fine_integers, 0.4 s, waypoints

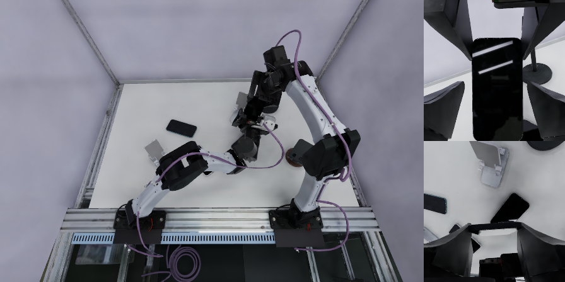R 416 -166 229, 52 13 -84, -17 -95 -26, 71. L 377 -147 192, 95 -20 23, -12 -95 -30, 90. Camera -127 5 847, 50 2 -87, 0 -100 -2
41595,-16562,22869,-28118,3499,-7709,7061,37682,-14674,19241,-18330,4829,-23951,8973

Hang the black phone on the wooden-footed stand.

41585,-16717,23085,-28224,3327,-7899,2993,31772,-12770,20709,-19790,5009,-23515,9018
